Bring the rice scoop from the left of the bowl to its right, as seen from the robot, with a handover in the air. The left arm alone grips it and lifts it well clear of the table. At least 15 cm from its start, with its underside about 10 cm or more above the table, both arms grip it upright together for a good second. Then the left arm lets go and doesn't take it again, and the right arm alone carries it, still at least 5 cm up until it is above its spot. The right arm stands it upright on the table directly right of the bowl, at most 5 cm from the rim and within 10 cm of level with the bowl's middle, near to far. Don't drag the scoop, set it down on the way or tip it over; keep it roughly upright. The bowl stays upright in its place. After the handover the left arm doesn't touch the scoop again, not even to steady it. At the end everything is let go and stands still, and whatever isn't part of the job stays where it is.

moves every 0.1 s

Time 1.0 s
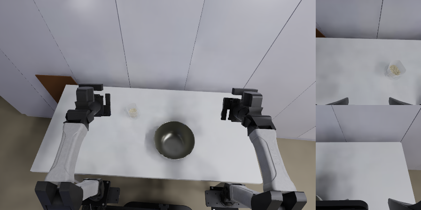C557 R589687362503569572600501495073 L435691369502567574600499499074

L501505505500506500465
L503509510501512500465
L504517513501518500481
L505529513498523500500
L506539511495526500500
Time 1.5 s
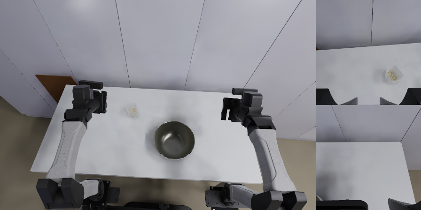C557 R589687362503569572600501495073 L435691374513561578599500484040

L507544510494528499500
L509542509496529499500
L509540509497529499500
L510540507498530499500
L509540507498529499500
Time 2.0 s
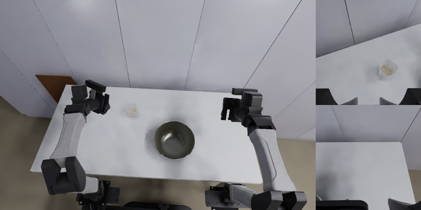C557 R589687362503569572600501495073 L437702380537563568588499453040

L509537508499529499500
L508534509501529498500
L508529510502529498500
L507525511504529498500
L506516509505521499500
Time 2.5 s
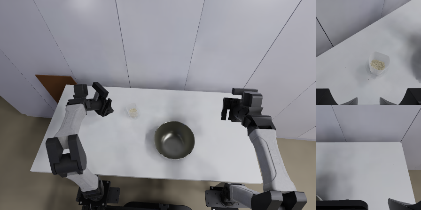C557 R589687362503569572600501495073 L439714384559563551568496427040

L505515508505519499500
L504514506504517499500
L503517507503517499500
L501515504502512499500
L501514504502510499500
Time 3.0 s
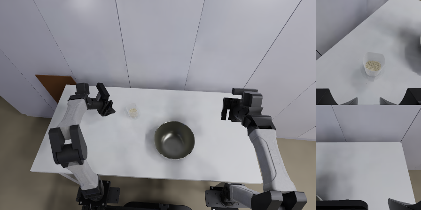C557 R589687362503569572600501495073 L441718386568560541553498415040

L501512504501509499500
L501513504501510499500
L502515503500510499500
L502516503501510499500
L502514503501509499500
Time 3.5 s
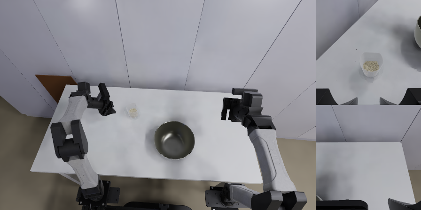C557 R589687362503569572600501495073 L442721387573560534543499410040

L502512502501506499500
L501509501500504499500
L501508500
L500508500
L501509499
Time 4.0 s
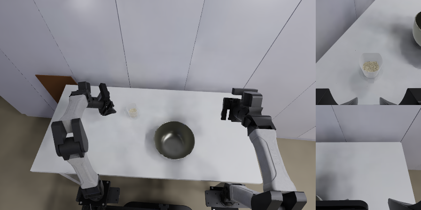C557 R589687362503569572600501495073 L443721388574559532539501408040

L501509499
L500508498
L500504499
hold
hold
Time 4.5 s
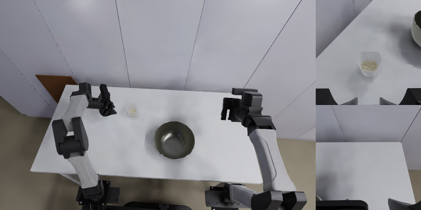C557 R589687362503569572600501495073 L443723388575559530538499408040

hold
L506504502
L512508504
L520514506
L525520502496500499500
L526525496493501499500
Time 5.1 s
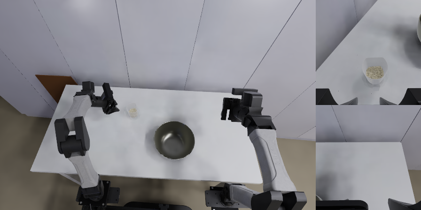C557 R589687362503569572600501495073 L447724392575557533537505407040

L519524494492500499500
L514521494493499500500
L513518495494498501500
L512518495495498501500
L512518494494498501500
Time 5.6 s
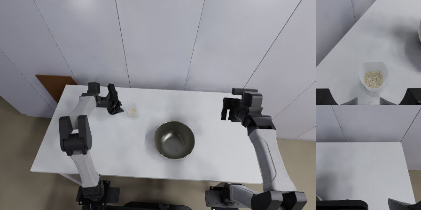C557 R589687362503569572600501495073 L452727394576556532537503407040

L510519493494498501500
L510519494494499501500
L510519494494499501500
L508517493494499501500
L506513493495498502500
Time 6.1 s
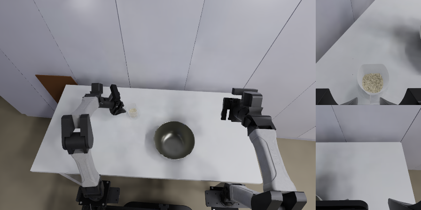C557 R589687362503569572600501495073 L455730394576556531537502407040

L504512492496498502500
L504511492496499502500
L504510491495499502500
L503509492496499502500
L503508493496499501500
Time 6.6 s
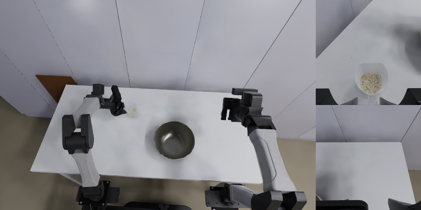C557 R589687362503569572600501495073 L455732393576558530537500407040

L501505495
hold
hold
hold
hold
hold
hold
hold
L500498501
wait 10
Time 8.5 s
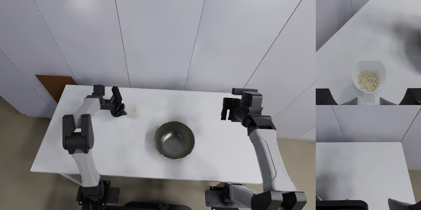C557 R589687362503569572600501495073 L455733392575559530538498408040

L500499501501500500460
L500499501501500500460
L500499500501500500475
L500499500500500500486
L500499500500500500486
L501499500500500500486
R492502499501494501500 L501494500
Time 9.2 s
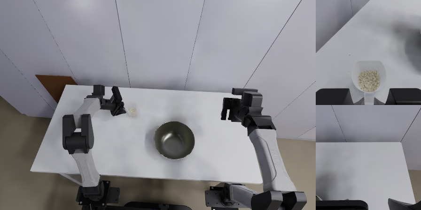C557 R589687362503569572600501495073 L455733392575559530538498408015

R484503497502488502500 L501489500
R474506494503481503500 L502477499
R467513490502475503500 L504464500
R463520487500473503500 L508451502504504500490
R463522486499472502500 L512443504506507500490
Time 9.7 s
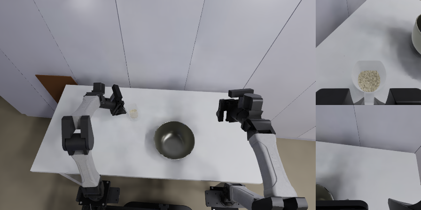C557 R581686363485562577599504516073 L457726389575561524537492407014

R469520487498477502500 L512449505508507500490
R470518488499477502500 L518455502509509500490
R469517488500477502500 L523458495507511499490
R471518487500479502500 L523462495506510499490
R470518486500478502500 L527462495508511499490
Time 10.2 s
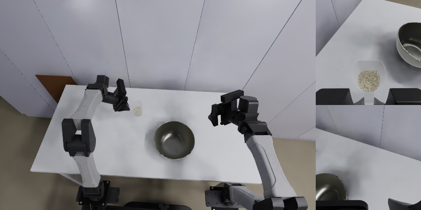C557 R571688361465559573592506540073 L464714386577561517526493404014

R470518486500477502500 L530463491507511498490
R472517486500479502500 L528468491506510498490
R471518486500478502500 L531470490506510498490
R470519486500477502500 L533472488506510498490
R473519486499479502500 L531474488505509498490
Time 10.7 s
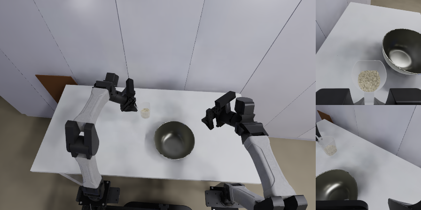C557 R562688359447554565579505561073 L477708379579561507513494401014

R472521486498478502500 L533475486505510498490
R471523487498477502500 L534476485505510498490
R473524488498479502500 L530478487504509498490
R473524487498478502500 L532479485504509498490
R471524486499477502500 L534480485504509497490
